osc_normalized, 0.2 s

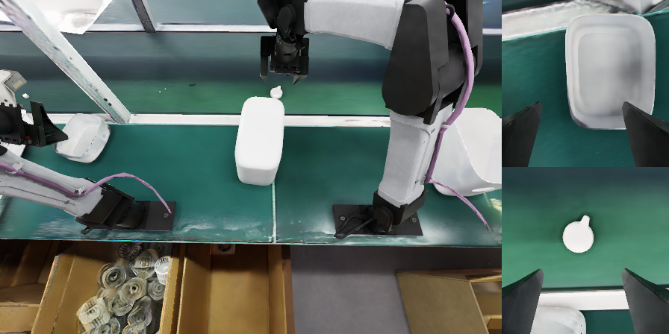R 409 -76 83, 45 -2 -89, -2 -100 1, 79. L 200 545 97, 63 -12 -77, -18 -98 0, 81. Camera -87 2 567, 38 1 -92, 2 -100 -1

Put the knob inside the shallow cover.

[0.001, -0.003, 0.001, 0.000, -0.006, -0.001, -0.83, -0.002, -0.002, -0.001, 0.000, 0.000, 0.000, -0.85]
